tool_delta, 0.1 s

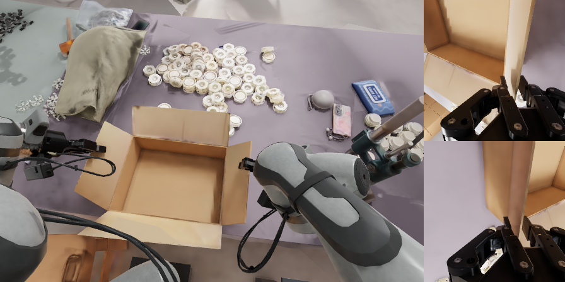R 105 654 238, -49 80 35, -84 -54 8, 23. L -369 657 297, 58 78 21, -81 57 12, 23. Camera 848, 0 89 45, 100 0 0

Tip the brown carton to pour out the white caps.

R498503470499500500541 L500498472500501499541
